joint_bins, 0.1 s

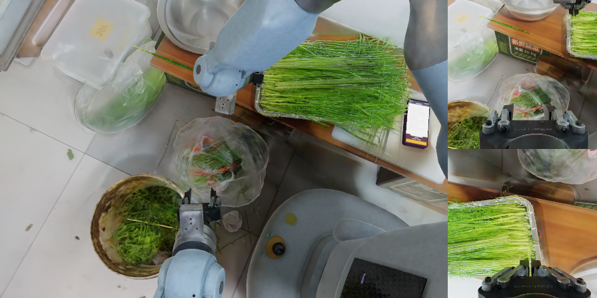R joints -125 -64 46 93 36 -34 -49, 405 -416 163, -14 -51 -85, 97 10 -22, 4. L joints -46 -57 98 -118 -103 20 -19, 398 -50 233, 26 -51 -82, -89 -45 0, 49. Camera 311 8 1010, 10 -22 -97, -91 -42 0

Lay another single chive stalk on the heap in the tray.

128 127 124 124 142 126 129 3 128 128 128 128 128 128 128 122
